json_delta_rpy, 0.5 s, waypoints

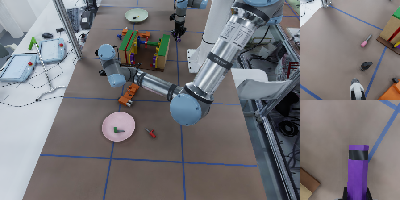R 202 -215 55, 0 0 -100, -89 -46 0, 31. L 654 324 185, 16 -41 -90, -87 -49 6, 11. Camera 377 1112 1026, 3 -58 -82, -100 -4 0

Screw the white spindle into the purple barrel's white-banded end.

{"right": {"position": {"x": 0.0, "y": 0.1, "z": 0.1}, "grip": 0.00}, "left": {"position": {"x": -41.7, "y": -27.1, "z": 36.4}, "rotation": {"roll": -24.4, "pitch": 14.5, "yaw": 22.4}, "grip": 0.00}}
